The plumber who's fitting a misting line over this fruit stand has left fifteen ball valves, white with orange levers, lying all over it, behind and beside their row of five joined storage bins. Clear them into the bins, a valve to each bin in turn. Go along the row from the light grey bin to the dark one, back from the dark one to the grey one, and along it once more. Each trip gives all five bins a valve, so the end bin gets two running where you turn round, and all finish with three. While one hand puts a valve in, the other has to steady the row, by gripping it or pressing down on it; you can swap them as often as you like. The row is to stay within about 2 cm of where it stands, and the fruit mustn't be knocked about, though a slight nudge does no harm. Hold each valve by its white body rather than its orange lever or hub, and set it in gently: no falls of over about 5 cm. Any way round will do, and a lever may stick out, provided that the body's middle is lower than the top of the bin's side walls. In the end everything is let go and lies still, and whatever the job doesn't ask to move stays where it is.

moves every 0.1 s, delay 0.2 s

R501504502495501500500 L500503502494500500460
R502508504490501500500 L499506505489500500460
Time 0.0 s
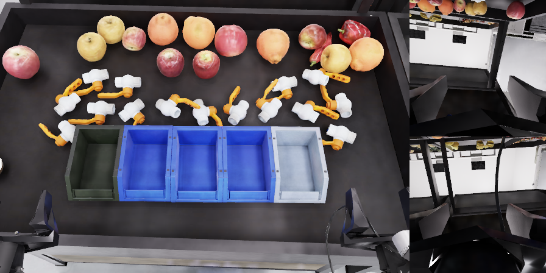C562 R575638302497505600400493497086 L426646301495513599401512493086

R504515508478503500500 L498510511478500500466
R505515511471504501500 L498507516472500499485
R508514513466505501500 L498505522468501500495
R509515514463506500500 L499506526466502501500
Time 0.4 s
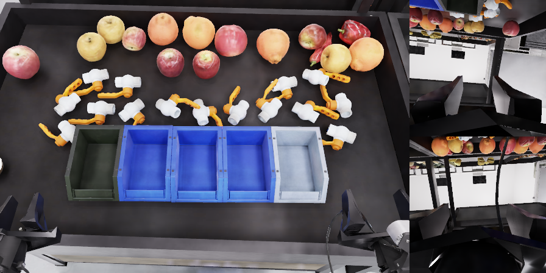C562 R576645304498527596400493500086 L426653303495536593401511490037

R511514517462507501500 L500509532466503501500
R512513519461508502500 L500511535467503500500
R513511523462510502500 L500514540469503500500
R513510526463510502500 L500517542470504500500
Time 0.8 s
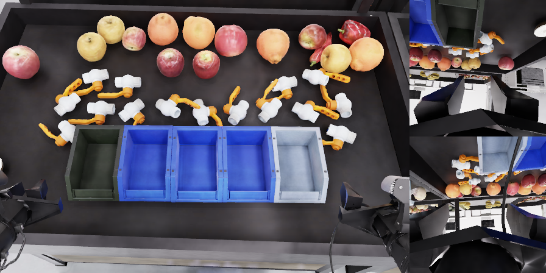C562 R578651309503566575401493510086 L426657311496570571401506489037

R515510531466511502500 L501522546471505500500
R517511535468511502500 L501526547471506500500
R518514540470512502500 L502530547473507500500
R519514543472512502500 L502533545475507499500
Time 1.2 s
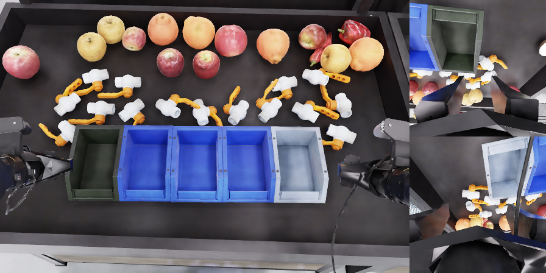C562 R582656321506590542403496522086 L426667327499591542400502493037

R520519546475512502500 L502526533481506499500
R521521547478513501500 L503517522486504499500
R521524544481512501500 L502501508492502499500
R521523540484512501500 L502490499496501499500
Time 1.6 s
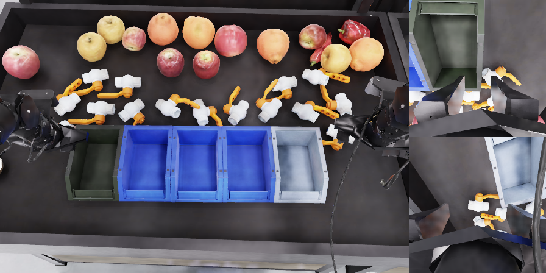C562 R587666341507599515406501535086 L426682341501598519400501500037

R518514527488510500500 L503483494
R514504515491508499500 L502482493
R509490501494505499500 L502482493
R507480492496503499500 L502481493
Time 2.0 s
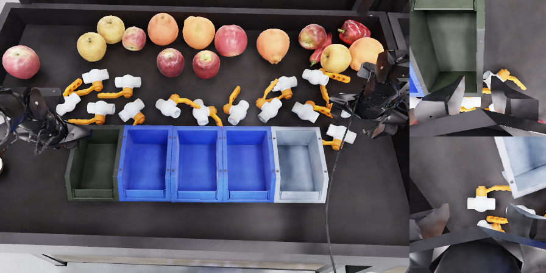C562 R591681357506600502410505544086 L426684343502599517400502500037

R507474488498502499500 L502481493
R506473488 L502482493
R506473488 L502482493
R505472488 L502482493
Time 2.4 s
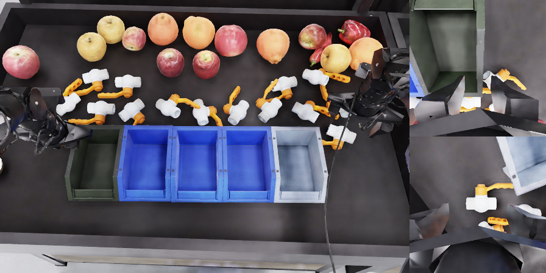C562 R592683358506600500411506545086 L426684343502599517400502501037

R505473488 L502481493
R505473488 L502481493
R505472488 L502483494
R505473488 L502484495
R505473488 L502485495
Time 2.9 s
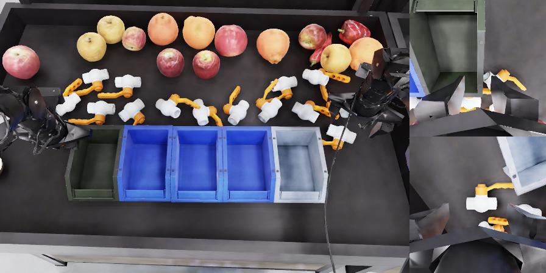C562 R592683358506600500411506545086 L426684342502599516400502500037

R505472488 L501488496
R505473488 L501490496
R505473488 L501491496
R505473488 L501491496
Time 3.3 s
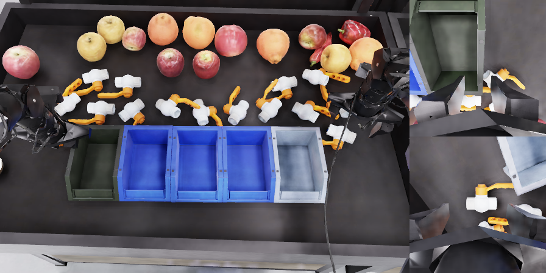C562 R592683358506600500411506545086 L426682342502599516400502500037

R505473488 L501491496
R505472488 L501491496
R504475489 L501491496
R503481491 L501493497
R502486492 L501496499
R502487492
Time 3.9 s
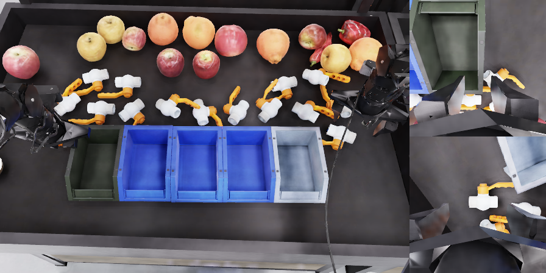C562 R593679357506600500411506546086 L426680341502599516400502500037

R502487492
R502487492
R502487492
R502489493
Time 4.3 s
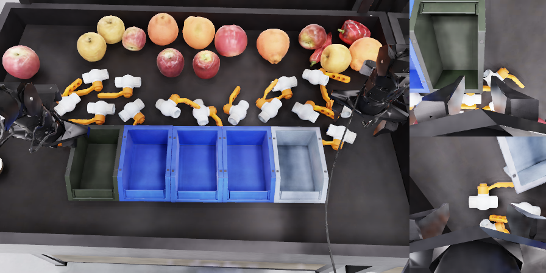C562 R593679357507600500411506546086 L426680341502599516400502500037

R502493496
R501497498
hold
hold
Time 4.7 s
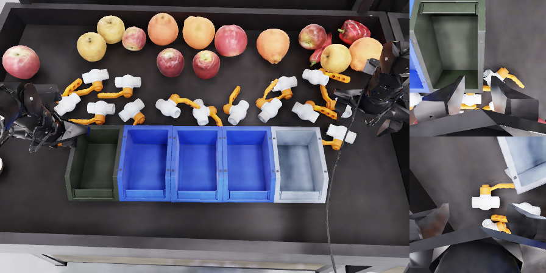C562 R593676355507600499411507546086 L426680341502599516400502500037

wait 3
R501508506 L500509502
R501517513501499500500 L499518504499500501500
R501536523 L498533506
R502553530499499501500 L498544508
R502560532 L498542508
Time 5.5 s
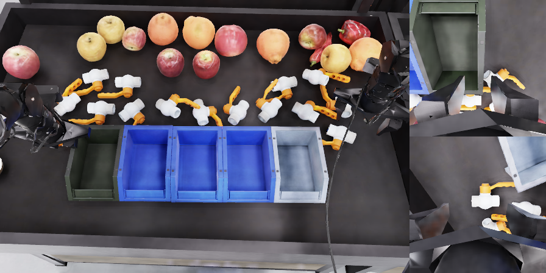C562 R594679358507600499411507546086 L426683342502599515400502500037

R502560530501499501500 L498537505
R502550520 L498527503
R502540511 L498521502
R501527506 L498514500501501501464
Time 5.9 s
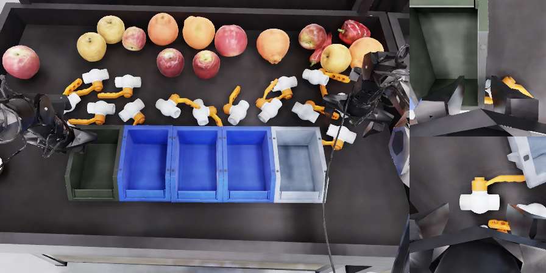C562 R594699366507600497411507545086 L426695344502599515400502500037

R500520505 L497509499501501501464
R500512502501499500468 L497506498500501501480
R499508501501499500468 L498505498
R499504501501499500482 L498505498
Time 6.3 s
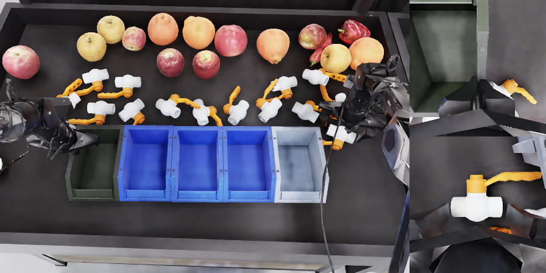C562 R595706367507600498411507546072 L426697345502599516400502500003

R499504501501499500485 L498505498
R505491507501499500485 L498505498
R511478514502499500485 L498505498
R511455512504499500490 L498505498
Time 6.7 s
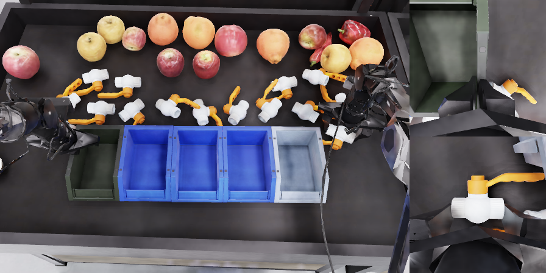C562 R595706368507600498411507546070 L426697345502599516400502500003

R507436504506499500490 L499505498
R501437499507499500490 L499504498
R497445499507498500490 L498504498
R496469498505498500490 L498505498
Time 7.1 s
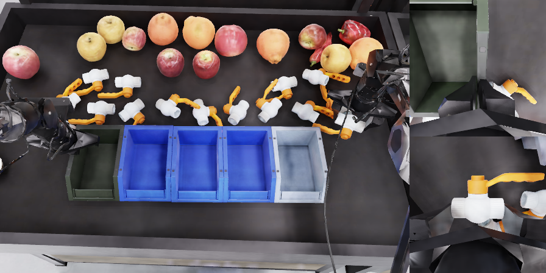C562 R599691370508600503411505546070 L426697345502599516400502500003

R496487498 L499505498
R496496499 L499504498
R496497501 L498504498
R496496502 L498504498
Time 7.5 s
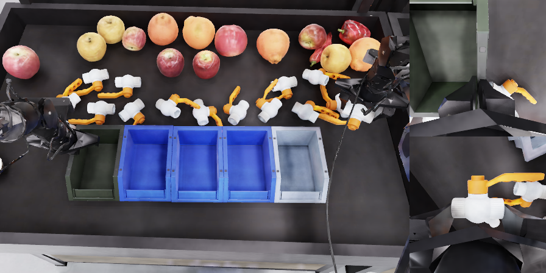C562 R599684369508600505411505546070 L426697345502599516400502500003

R497495503 L499504498
R497495503 L499504498
R497495503 L498504498
R497495503 L498504498
R497495503 L499504498
R497495503 L499504498
R497495503 L498504498
R497495503 L498504498
R497497503 L499504498
R498499503 L499504498
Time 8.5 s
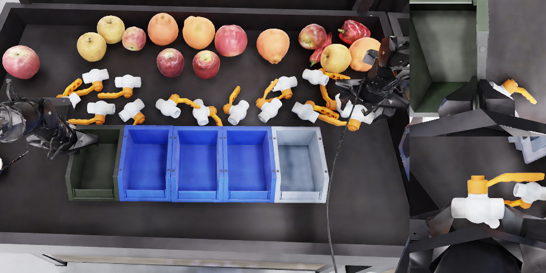C562 R598683369508600505411504545070 L426697345502599516400502500003

R498500502 L498504498
R498500502 L498505498
R498500503 L498504498
R498499503 L499504498
R498499503 L499504498
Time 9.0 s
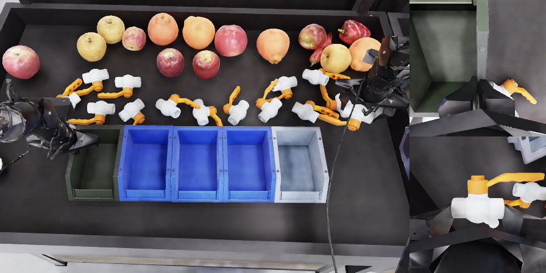C562 R598683369508600506411504545070 L426697345502599516400502500003

R498499503 L498504498
R498499503 L498505498
R498499503 L499504498
R498499503 L499504498
R499499502 L498504498
R489496498501493499490 L498504498
R480493493501487498490 L498504498
R465488484500469495490 L499504498
R453485477499453493490 L499504498
R450485475497442491490 L499504498
R452485475497437490490 L499504498
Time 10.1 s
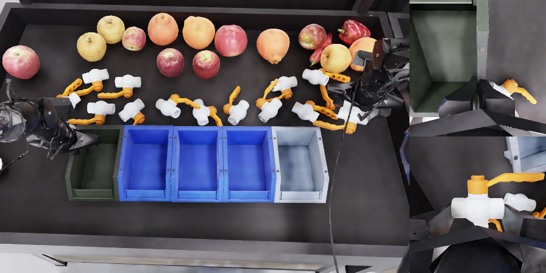C562 R589679364508599507402507519070 L426697345502599516400502500003

R456488476496436490490 L499504498
R458491476496435489490 L499504498
R458498476495436488490 L499504498
R456504474494436487490 L499504498
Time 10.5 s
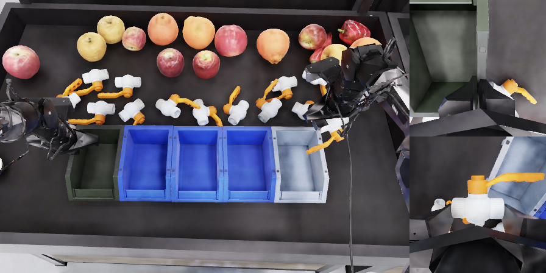C562 R572673355510599511415514449070 L426697345502599516400502500003

R465526479494438487490 L499504498
R475545485493440488490 L499504498
R488563492495453490490 L499504498
R497574497496465492490 L499504498
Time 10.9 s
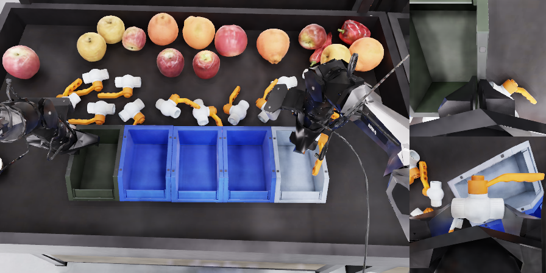C562 R558677347512598514471517406070 L426697345502599516400502500003

R500568499497481495490 L499504498
R500557499498491497490 L499504498
R500540499498496498490 L499504498
R501531498 L499504498
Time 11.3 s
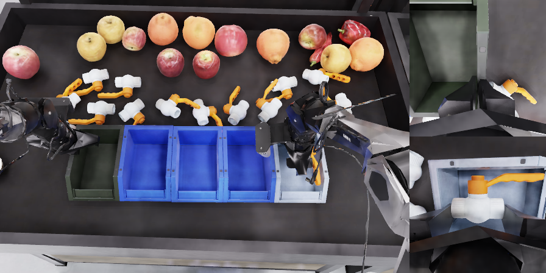C562 R557696347513598516500516401070 L426697345502599516400502500003

R502524495497500498514 L499504498
R502519493497500498510 L499504498
R503515492496500498506 L499504498
R502514492496500498500 L499504498
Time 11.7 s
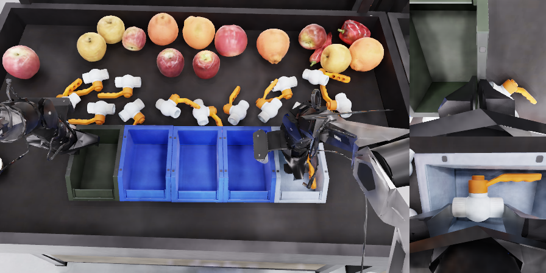C562 R557701348513598517501517401080 L426697345502599516400502500003

R501505491496500498500 L499504498
R500496489496500498500 L499504498
R499480489496500498500 L499504498
R498467488496501498500 L499504498
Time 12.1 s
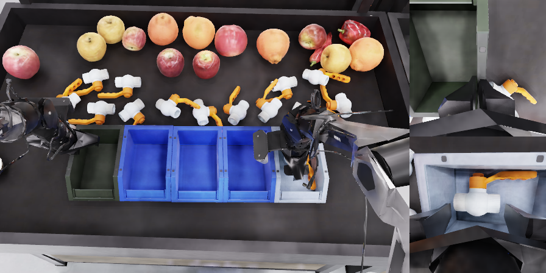C562 R557700348513598518501518402080 L426697345502599516400502500003

R500470504496508501500 L499504498
R501477520498514505500 L499504498
R502487542500528511506 L499504498
R505496557501540516506 L499504498
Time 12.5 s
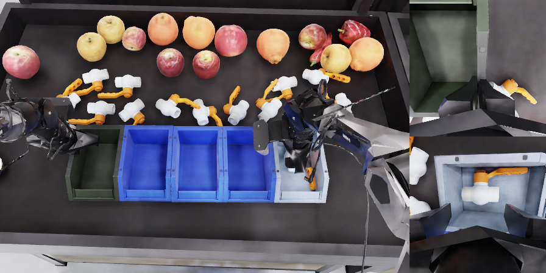C562 R555687350511598518495519402080 L426697345502599516400502500003

R505503563500546519500 L499504498
R503505563499546519500 L499504498
R502506548498534515500 L499504498
R501506534497522510500 L499504498
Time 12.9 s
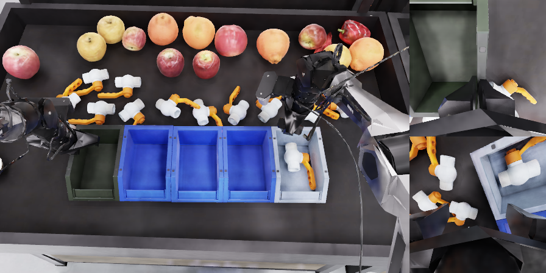C562 R556684372501598520449517416085 L426697345502599516400502500003

R500506516497511505500 L499504498
R499505505498506503500 L499504498
R499504500498504502500 L499504498
R499504500499503502500 L499504498
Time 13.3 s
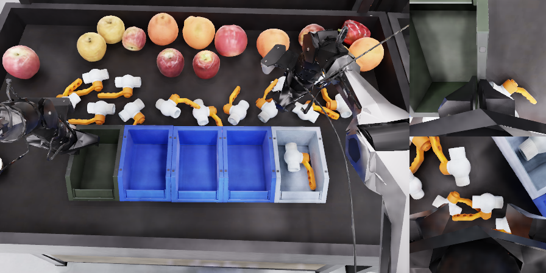C562 R557684381498598519435513425085 L426697345502599516400502500003

R500504500 L499504498
R500504500 L499504498
R500504500 L499504498
R500504500 L499504498
R500504500 L499504498
R501504500 L499504498
R501503500 L499504498
